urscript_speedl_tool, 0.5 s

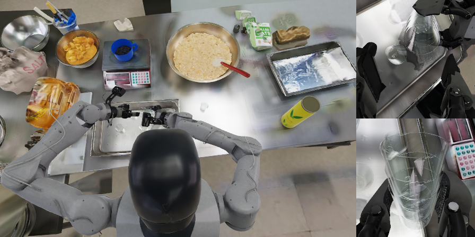R -182 1052 450, -79 44 43, 17 -51 84, 51. L -248 984 422, 61 73 31, 77 -46 -45, 70. Camera 1209, -2 93 36, 100 2 0

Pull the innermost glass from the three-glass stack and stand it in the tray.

speedl(in_tool([0.014, 0.003, 0.017, -0.02, 0.04, -0.02]), a=5) # right
rq_move(233) # right
speedl(in_tool([0.001, 0.007, -0.004, -0.03, 0.04, 0.00]), a=5) # left
rq_move(106) # left
